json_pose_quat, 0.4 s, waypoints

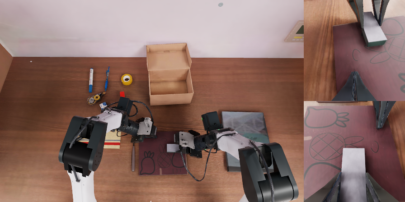R 275 -72 27, 1 72 -69, 100 1 2, 33. L 323 31 20, -13 -81 -57, -99 17 -1, 0. Camera 28 17 921, 46 3 -89, 2 -100 -2
{"right": {"position": [0.275, -0.072, 0.027], "rotation": [0.272, -0.646, -0.656, -0.281], "gripper": 0.033}, "left": {"position": [0.323, 0.031, 0.020], "rotation": [0.352, 0.570, -0.678, 0.303], "gripper": 0.000}}

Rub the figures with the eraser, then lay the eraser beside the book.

{"right": {"position": [0.195, -0.080, 0.017], "rotation": [0.277, -0.656, -0.654, -0.257], "gripper": 0.000}, "left": {"position": [0.310, 0.041, -0.005], "rotation": [0.340, 0.596, -0.681, 0.257]}}
